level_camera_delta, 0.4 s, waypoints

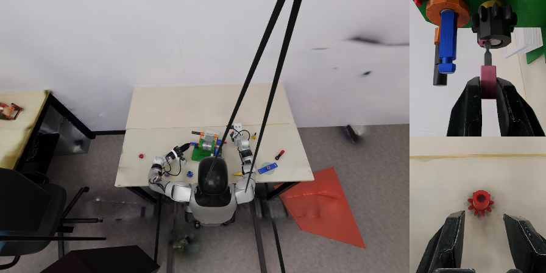R 189 1066 618, -3 70 71, 100 0 4, 33. L -112 1018 512, 80 1 59, -2 100 0, 11. Camera 1119, -1 87 49, 100 1 0

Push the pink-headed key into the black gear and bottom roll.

R500500499500500500499 L506500500499499499489
